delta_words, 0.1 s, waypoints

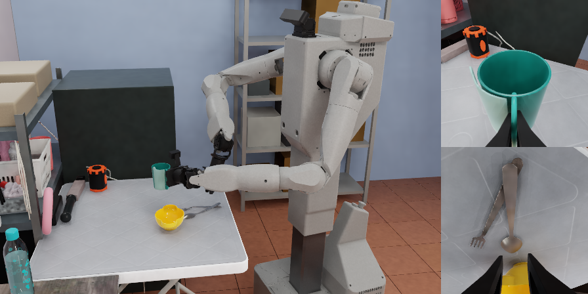R -46 835 1744, -27 94 -21, 58 -2 -82, 23. L -219 754 1726, -57 27 77, 80 1 60, 5. Camera 931, 0 34 94, 100 0 0

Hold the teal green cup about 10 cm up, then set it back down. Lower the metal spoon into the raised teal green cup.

R left 26 down 38 near 14 tipaway 0 open 1 L down 1 ccw 1 close 5
